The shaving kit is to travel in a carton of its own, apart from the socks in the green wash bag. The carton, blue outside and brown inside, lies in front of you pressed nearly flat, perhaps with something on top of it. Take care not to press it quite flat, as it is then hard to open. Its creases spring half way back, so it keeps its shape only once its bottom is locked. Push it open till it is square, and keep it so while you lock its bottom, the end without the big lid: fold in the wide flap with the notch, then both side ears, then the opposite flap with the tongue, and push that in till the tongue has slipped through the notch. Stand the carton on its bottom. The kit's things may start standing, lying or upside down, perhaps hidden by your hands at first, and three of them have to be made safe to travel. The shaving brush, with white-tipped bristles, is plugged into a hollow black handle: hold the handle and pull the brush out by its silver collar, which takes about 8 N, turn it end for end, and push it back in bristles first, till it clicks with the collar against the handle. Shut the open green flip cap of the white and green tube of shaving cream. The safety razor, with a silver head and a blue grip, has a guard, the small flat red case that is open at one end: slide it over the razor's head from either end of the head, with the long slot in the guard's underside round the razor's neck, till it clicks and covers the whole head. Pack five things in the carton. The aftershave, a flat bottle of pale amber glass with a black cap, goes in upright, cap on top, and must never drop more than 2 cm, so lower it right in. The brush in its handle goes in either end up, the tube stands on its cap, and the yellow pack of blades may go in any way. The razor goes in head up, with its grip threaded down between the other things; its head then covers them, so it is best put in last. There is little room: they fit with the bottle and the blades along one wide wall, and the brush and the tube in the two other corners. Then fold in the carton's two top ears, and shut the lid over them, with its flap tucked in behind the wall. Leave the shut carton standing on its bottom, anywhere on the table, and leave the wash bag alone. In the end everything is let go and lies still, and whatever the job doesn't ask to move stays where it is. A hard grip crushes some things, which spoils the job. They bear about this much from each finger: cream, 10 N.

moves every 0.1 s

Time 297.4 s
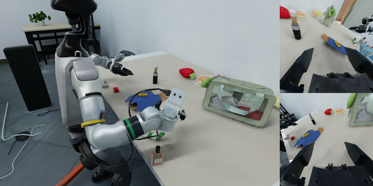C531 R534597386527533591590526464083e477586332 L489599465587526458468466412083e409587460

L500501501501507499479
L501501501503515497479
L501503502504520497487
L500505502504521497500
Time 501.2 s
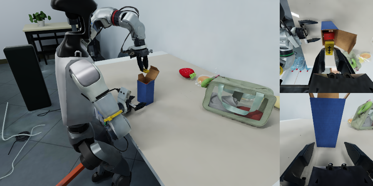C531 R502613423575507566567498425081e485595353 L507579430518598491575492566020e461521451

R492497502503499502500 L501498499
R492498502503498502500 L501498500
R491498502502498502500 L501498500
R492497502502498501500 L501498500
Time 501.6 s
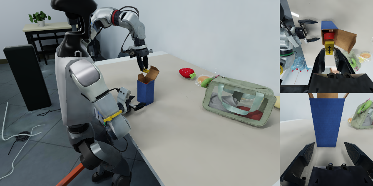C531 R501613423575507566566500425081e485595353 L507578430518598491575492566020e461521451

R494497501
R496499501
R498500501
hold
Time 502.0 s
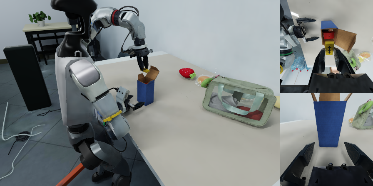C531 R500612424574506567567501426081e484595353 L507578430519598491575492566020e461521451

hold
hold
L501508499498500502490
L502516498496501504490
L503522498494501505490
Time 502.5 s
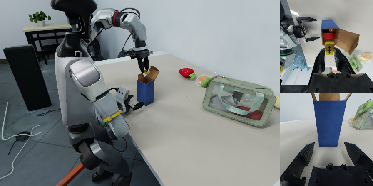C531 R500612424574506567567501426081e484595353 L507581430517598487575496565020e462522451

L503523499494501505490
L503523500496501503490
L502521500
L501515500
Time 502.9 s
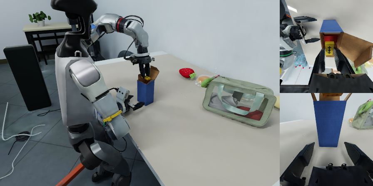C531 R500612424574506567567501426081e484595353 L509588430513597482576502565020e465527453

L500513501
L499513500
L499513500
L498511499
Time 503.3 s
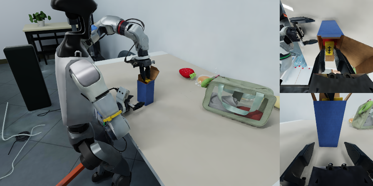C531 R500612424574506567567501426081e484595353 L509591430514597482576501565020e466529454

L499510500
L499511500
L499511500
L500509500
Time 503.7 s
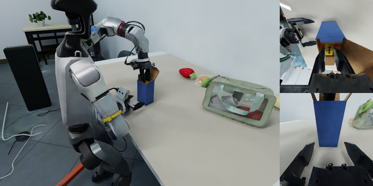C531 R500612424574506567567501426081e484595353 L509594430513597482576502565020e466530454

L499506500
L499504500
L499503500500500501514
L498502500500500502510
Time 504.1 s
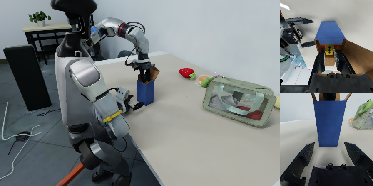C531 R500612424574506567567501426081e484595353 L509595430514597482576501565025e466531454

L498502500500500502508
L498503500
L499502500
hold
